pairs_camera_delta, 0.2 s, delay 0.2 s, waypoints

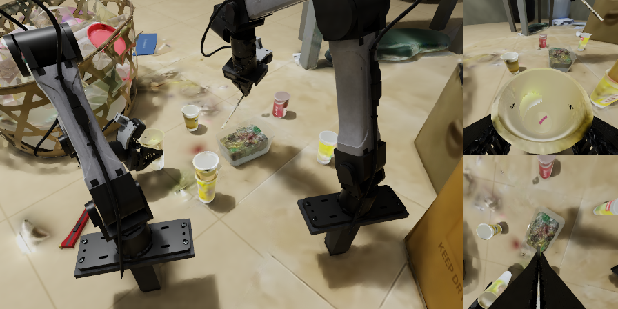R 41 -173 840, 9 51 85, 84 42 -34, 3. L -221 -22 863, 75 -15 65, 61 55 -57, 63. Camera 679, 0 -73 -69

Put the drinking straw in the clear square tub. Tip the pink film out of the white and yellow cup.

R: position x=+25 y=+42 z=+87 rotation rx=-16.3 ry=-0.7 rz=+9.2 grip=-2 | L: position x=+3 y=-3 z=-1 rotation rx=-0.5 ry=-1.8 rz=+2.7 grip=-2
